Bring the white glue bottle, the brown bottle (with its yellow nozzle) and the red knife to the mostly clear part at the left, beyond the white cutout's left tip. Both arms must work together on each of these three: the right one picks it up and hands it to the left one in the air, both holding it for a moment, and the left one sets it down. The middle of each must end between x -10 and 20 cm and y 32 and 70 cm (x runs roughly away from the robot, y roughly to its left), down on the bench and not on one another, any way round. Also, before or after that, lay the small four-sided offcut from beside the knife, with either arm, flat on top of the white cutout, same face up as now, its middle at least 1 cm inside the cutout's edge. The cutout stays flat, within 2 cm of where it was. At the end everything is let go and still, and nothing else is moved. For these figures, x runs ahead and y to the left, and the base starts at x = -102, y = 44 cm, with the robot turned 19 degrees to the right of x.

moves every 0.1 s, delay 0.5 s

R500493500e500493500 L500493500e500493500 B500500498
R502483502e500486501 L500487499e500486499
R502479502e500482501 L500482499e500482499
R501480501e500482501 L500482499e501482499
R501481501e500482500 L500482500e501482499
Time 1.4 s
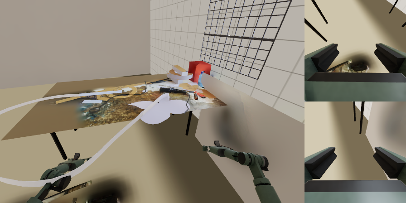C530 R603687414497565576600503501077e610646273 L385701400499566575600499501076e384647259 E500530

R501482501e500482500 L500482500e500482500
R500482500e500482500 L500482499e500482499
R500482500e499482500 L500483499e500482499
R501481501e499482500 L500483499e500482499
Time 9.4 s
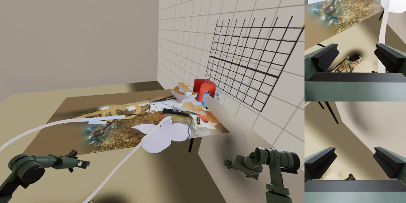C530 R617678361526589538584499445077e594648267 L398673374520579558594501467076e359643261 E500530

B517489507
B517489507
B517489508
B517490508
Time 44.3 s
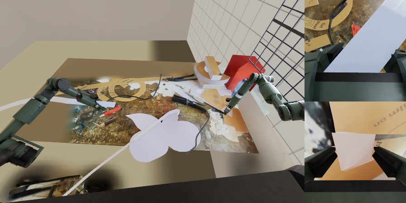C549 R649710402498600502573500568075e640609326 L417684395541587528556500417056e365621297 E494549

R500499500500500500492
R500499500500500500492
R500500500500500500492
R500500500500500500495
R500500500500500500495
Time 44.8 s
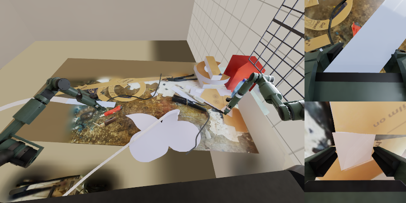C549 R649710402498600502573500569073e640609326 L417684395541587528556500417056e365621297 E494549

R500500500500500500506
hold
hold
hold
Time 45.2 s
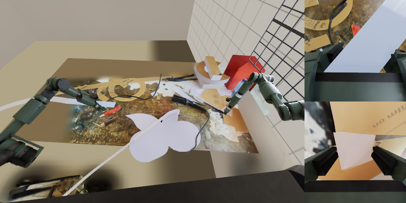C549 R649709403498600502573500569070e640608326 L417684395541587528556500417056e365621297 E494549

R500487500
R500475500
R498465497
R497457497
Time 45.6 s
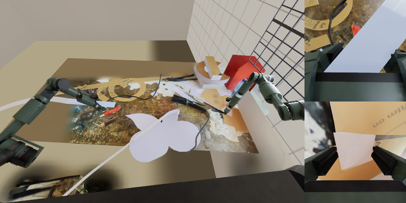C549 R649709403498600502573500569070e640608326 L417684395541587528556500417056e365621297 E494549

R480463488
R464471481
R452484475
R446495471
R444498470
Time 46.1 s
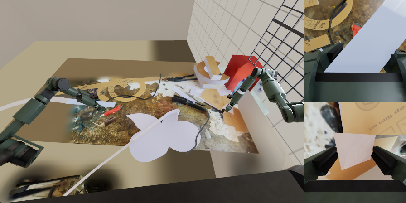C549 R648698402498600502572500569070e643610323 L417684395541587528556500417056e365621297 E494549

R445498470
R444497471
R443497471
R443497471
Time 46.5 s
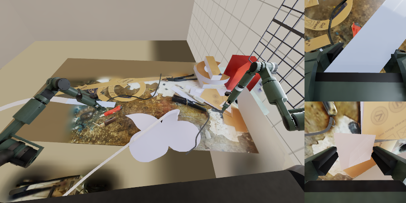C549 R632687394499600502573500568070e643616317 L417684395541587528556500417056e365621297 E494549

R444497471
R444497470
R444497471
R443497471
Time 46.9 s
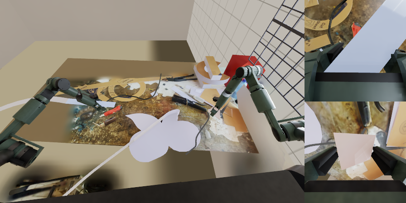C549 R608686381498600502573500568070e634625311 L417684395541587528556500417056e365621297 E494549

R443497471
R447505473
R450513474
R468527483
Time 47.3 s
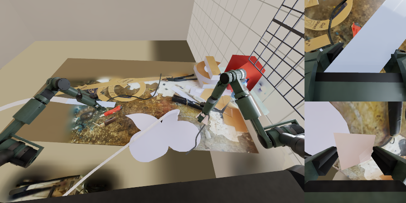C549 R584685368498600502573500569070e622632307 L417684395541587528556500417056e365621297 E494549

R485540492
R495541496
R498537499
R501527499
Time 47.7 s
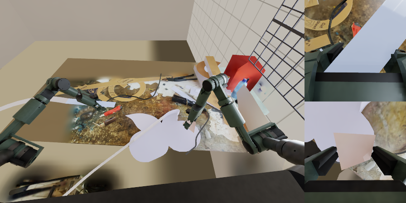C549 R560686357498600502573500569070e608636303 L417684395541587528556500417056e365621297 E494549

R501517499
R500508500
hold
hold
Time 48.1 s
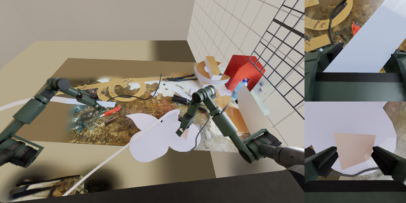C549 R554702353498600502573500569070e603640297 L417684395541587528556500417056e365621297 E494549

hold
hold
R500501500
R500502500
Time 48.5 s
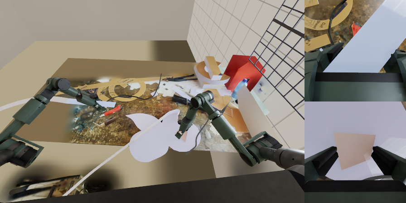C549 R554709353498600502573500569070e603641294 L417684395541587528556500417056e365621297 E494549

R500501500500500500514
R500500500500500500506
R500500500500500500505
hold
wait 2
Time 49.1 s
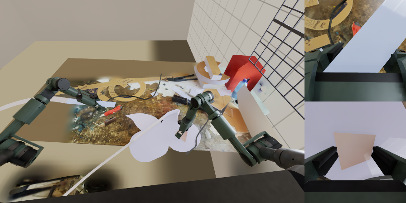C549 R554709353498600502573500569070e603641294 L417684395541587528556500417056e365621297 E494549

hold
R500487499
R500474500
R502464499501501500500
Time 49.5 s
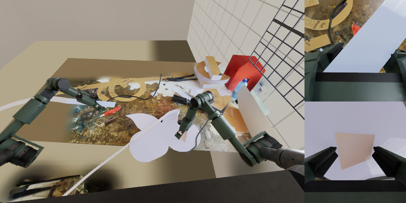C549 R554709353498600502573500569074e603641294 L417684395541587528556500417056e365621297 E494549

R504456499502502501500
R518467496509507504495
R531481493515513507495
R537494490517515508495
R539504489517515508492
R540505491517516508492
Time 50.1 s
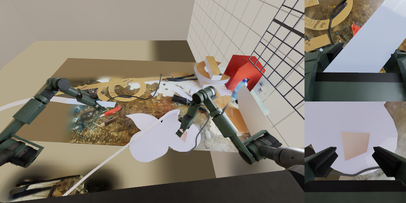C549 R554698352498600502573499568074e605641294 L417684395541587528556500417056e365621297 E494549

R540506490517516507492
R539505492518515507492
R540505493517516508492
R540505486516515507493
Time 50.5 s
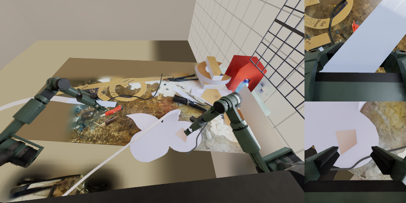C549 R566690350490596526585495553068e618644276 L417684395541587528556500417056e365621297 E494549

R539504478515513506500
R528502482511510505500
R519503485507507504500
R509501492504503502500
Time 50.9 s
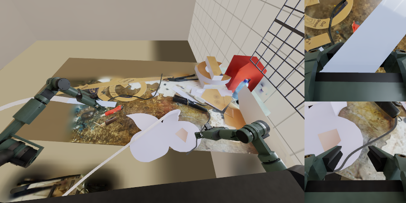C549 R582692349489584554596495529054e631640241 L417684395541587528556500417056e365621297 E494549

R503501497
hold
Re495501499
Re495501499
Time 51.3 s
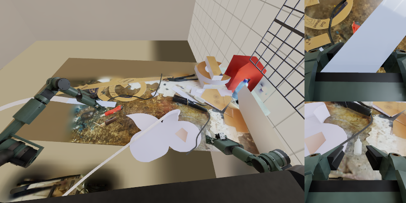C549 R596693342493570571599500510049e635629213 L417684395541587528556500417056e365621297 E494549

hold
hold
hold
R499503508496501500500
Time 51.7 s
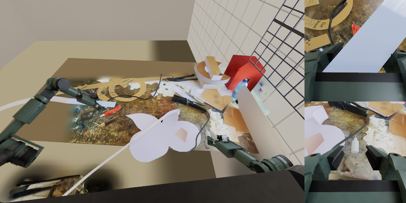C549 R597693341494569573600500509049e634627209 L417684395541587528556500417056e365621297 E494549

R498507516492502500500
R498509512490503499500
R498510505488503499500
R497513504490502500500
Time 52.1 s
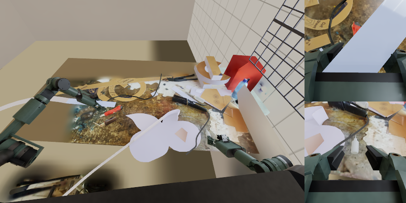C549 R597693341494568573600500509049e633628210 L417684395541587528556500417056e365621297 E494549

R498516504493502500500
R499515502496501500500
R499513500
R499507500500500500460
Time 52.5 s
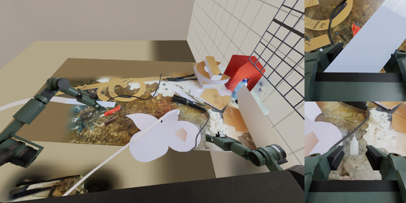C549 R597697345497577563600500505049e630634219 L417684395541587528556500417056e365621297 E494549

R500501500500500500460
R500500500500500500463
R500500500500500500478
R500499500500499500478
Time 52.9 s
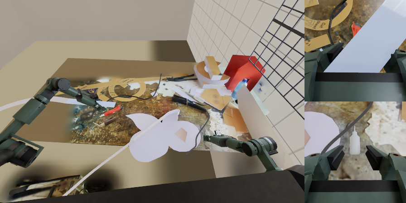C549 R596703346498583556600501502049e627638227 L417684395541587528556500417056e365621297 E494549

R499499500500499500479
Re495500498
hold
hold
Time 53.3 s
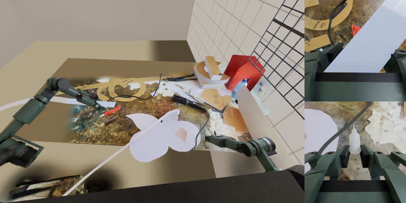C549 R597704346498583556600500502023e627638227 L417684395541587528556500417056e365621297 E494549

hold
hold
R500488501 L505498497500502500500
R500476503 L511496493501503500500
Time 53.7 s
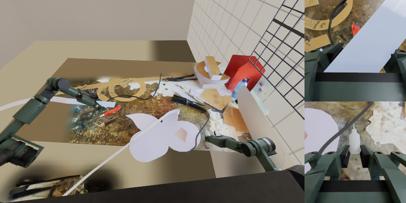C549 R596704346498583556600500503022e626638226 L417684395541587528556500417056e365621297 E494549

R495464525 L513495491501503499500
R492456546 L514494491500504499500
R476456544501493500490 L518493488500505499500
R461458537501486500490 L522492485500506499500
R453475515501481500490 L525491483500506499500
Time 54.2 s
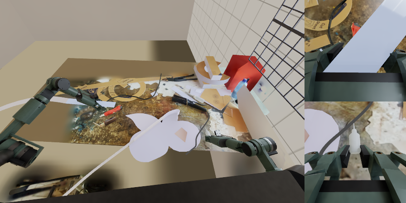C549 R596702346498583556600500503022e626639229 L419683394542587528555500416056e365621297 E494549

R446488499501478501490 L526491483501507499500
R446495487500477501490 L526491482501507499500
R448496483500476500490 L527491482500507499500
R450496483500476500490 L527491482500507499500
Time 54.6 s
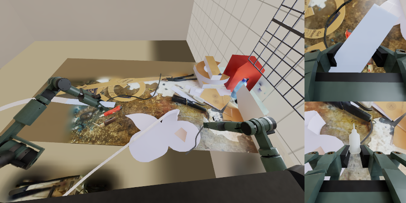C549 R590685361495583555599500510022e624644248 L426680390545586526549500413056e366622296 E494549

R450495483500476500490 L527490482500507499500
R450495488500476500490 L527490482500507499500
R449495493500476501490 L527490482501507499500
R448495500500477501490 L527490482501507499500
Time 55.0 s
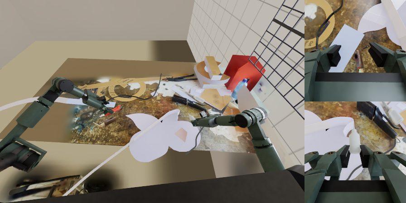C549 R567679360476583551590500543022e625644260 L437676383548585522540501408056e369624295 E494549

R446495504500477500490 L527490482500507499500
R444495507500476500490 L527490482500507499500
R443494508500476501490 L526490482500507499500
R445494508500477501490 L524491484500506499500
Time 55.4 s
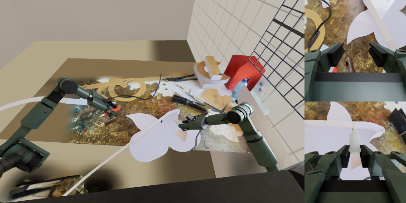C549 R545678354459583538568500573022e624644270 L448672375552584516530500405056e372625295 E494549

R444494507500477500490 L522491486501505499500
R450495506500479500490 L517493489501504499500
R456495506500482501490 L513495491500504499500
R465495506500486501490 L511496492500503499500
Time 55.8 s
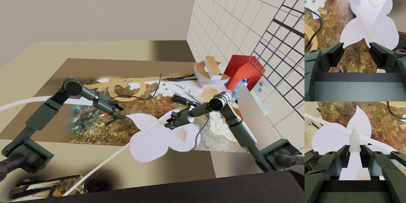C549 R522677356448583521538500593022e615641289 L460669366554583511520500402056e377626295 E494549

R472495504500488500490 L511496493500503500500
R485496502500494500490 L506498496
R495497501 L502498500
R498499500
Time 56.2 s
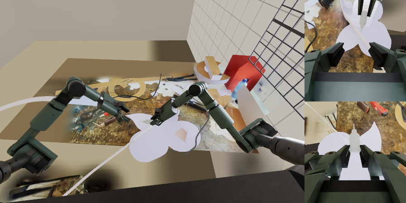C549 R500676359444583503505500600022e601635307 L468666361556582508513500401056e381626296 E494549

hold
hold
hold
L508507499
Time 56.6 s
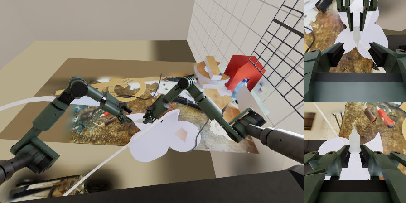C549 R491675360444582495491500600022e592630314 L472664358557582506509501400056e383626297 E494549

L516513499
L520517500500499499500
L522520500
L517518499
L512514500
L506507500500500500460
L502502500500500500460
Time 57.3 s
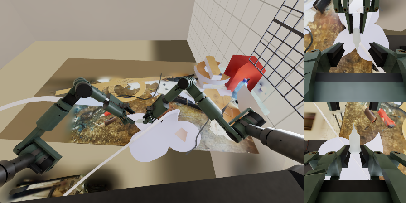C549 R491675360443582495491500600022e592630314 L477667359557582505509500400056e385627297 E494549

L500500500500500500460
L500499500500500500475
L500500500500500500478
L500500500500500500478
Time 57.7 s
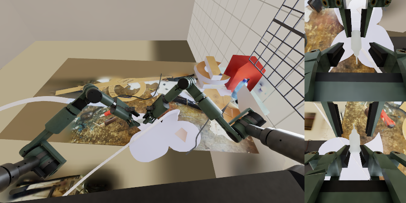C549 R491675360443582495491500600022e592630314 L483674359557582506510500400056e390628295 E494549

L500499500500500500478
hold
hold
hold
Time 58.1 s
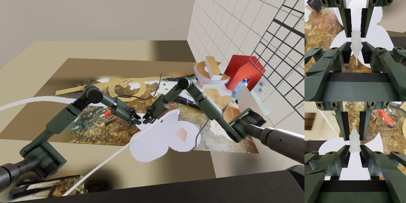C549 R491675360444582495491501600021e592630314 L483675359557582506510500400023e390629295 E494549

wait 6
R500499500500500500535
R501499500500500500535
R501499500500500500531
R500500500500500500512
hold
hold
hold
hold
R507489500
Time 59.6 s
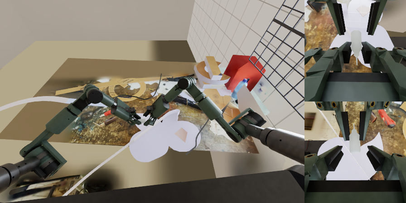C549 R491675360444582495491501600054e592630314 L483675359557582506510500400023e390629295 E494549

R515478501
R532473503 L488500499
R546472505 L476500498
R552477507 L460502496500497500490
R553483506 L449503494500493500490
R541489505 L442507492499488501490
R529492504 L439510491499484501490
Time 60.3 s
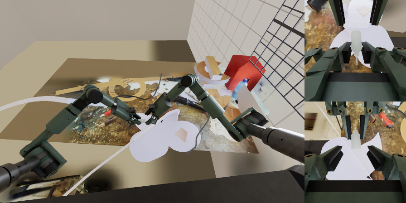C549 R496669360443582494491501600055e596629315 L483675359557582506510500400023e389629294 E494549

R515496502 L438511491500482501490
R504499500 L439511490500482500490
L442516490499484500490
L446522490499484501490
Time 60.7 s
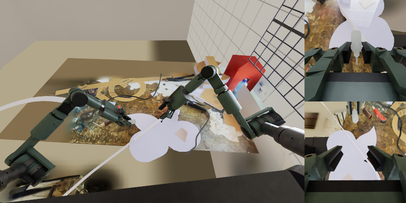C549 R517660362443582495492501600055e609628317 L465675357557582510517501401023e378632286 E494549

L464532492499489501490
L481541495499495500490
L492541497
L498537498
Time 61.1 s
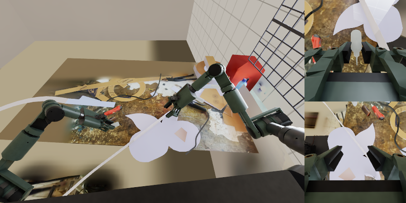C549 R522658363443582495492501600055e613627317 L439680353552582524542500409023e364636268 E494549

L500526499
L500517499
L500507500
hold
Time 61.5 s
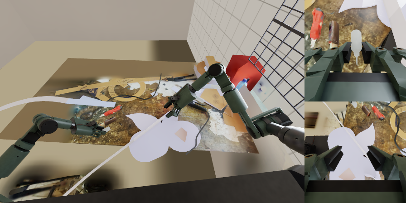C549 R522658363443582495492501600055e613627317 L426694351548582530554500416023e360638254 E494549

hold
hold
L500501500
L500503500
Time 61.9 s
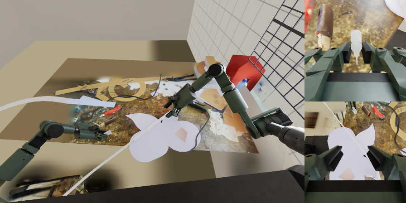C549 R522658363443582495492501600055e613627317 L425704351548582531554500416023e362640252 E494549

L500501500501500500527
L500500499500500500527
L500501499500500500524
L500500500500500500508
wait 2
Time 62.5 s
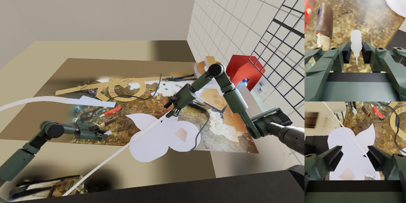C549 R522658363443582495492501600055e613627317 L425704352548582531554500416024e362640252 E494549

hold
hold
hold
L498487499
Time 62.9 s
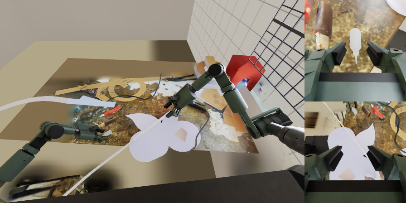C549 R522658363443582495492501600055e613627317 L425705351548582531554500416048e362640251 E494549

L497475498
L494464497
L492456496
L494464497
L496474498
L498486499
L499496500
hold
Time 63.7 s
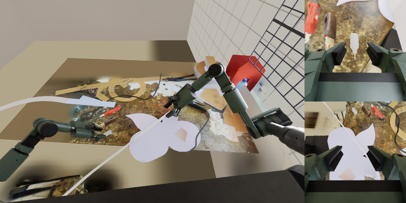C549 R522658363443582495492501600055e613627317 L424694349548582530554500416048e359638252 E494549

hold
hold
hold
hold
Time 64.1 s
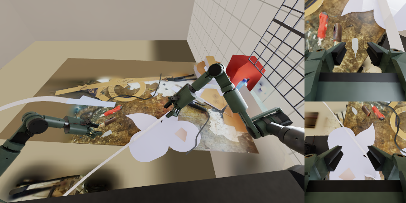C549 R522658363443582495492501600055e613627317 L422684349548582531554500416048e356637253 E494549

hold
hold
hold
hold
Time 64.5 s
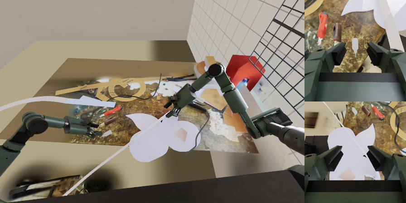C549 R522658363443582495492501600055e613627317 L422684349548582531554500416048e356637253 E494549

hold
hold
hold
hold
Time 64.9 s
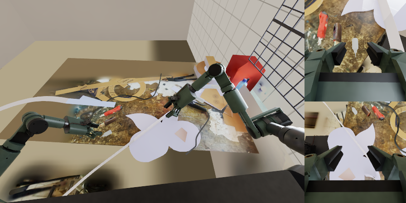C549 R522658363443582495492501600055e613627317 L422684349548582531554500416048e356637253 E494549

done
